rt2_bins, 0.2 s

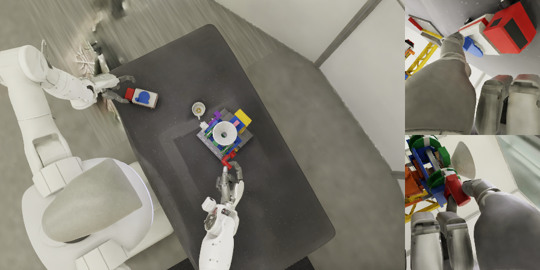R 488 -85 286, 14 92 36, -70 -17 70, 15, tips -45 -86 192, -43 -107 192, -23 -77 97, -4 -81 91, 15 -88 82. L 284 430 83, 39 -41 -83, 72 70 -1, 85, tips -56 51 200, -56 151 198, -21 75 100, -1 76 94, 18 83 84. Camera 385 -87 1322, 8 14 -99, 87 -50 0

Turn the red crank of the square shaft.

0 128 127 125 128 128 128 232 128 128 128 128 128 128 128 128 128 128 128 128 128 128 128 128 128 128 128 128 128 29 128 128 128 128 128 128 128 128 128 128 128 128 128 128 128
